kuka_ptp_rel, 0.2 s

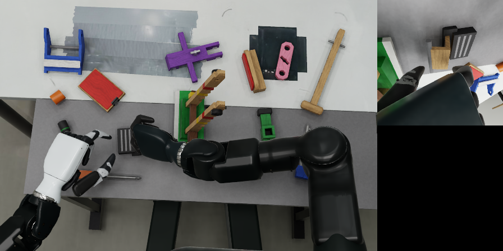R joints -75 -13 97 0 -72 10 19, 406 137 51, 48 28 -83, -12 96 25, 44, tips -10 62 197, -4 121 196, -15 81 136, -37 91 130, -58 103 126. L joints -1 56 -29 -29 12 12 19, 356 205 120, 33 -89 -32, 88 17 43, 32, tips 17 56 192, 26 140 188, 33 95 136, 54 101 128, 77 112 122. Camera 129 26 1140, 26 1 -96, 3 -100 0

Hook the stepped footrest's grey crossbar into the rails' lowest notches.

R: PTP_REL {A1 1.79, A2 0.29, A3 -2.11, A4 1.17, A5 -1.47, A6 -2.04, A7 -0.03}
R: GRIP(51.1)
L: GRIP(36.8)
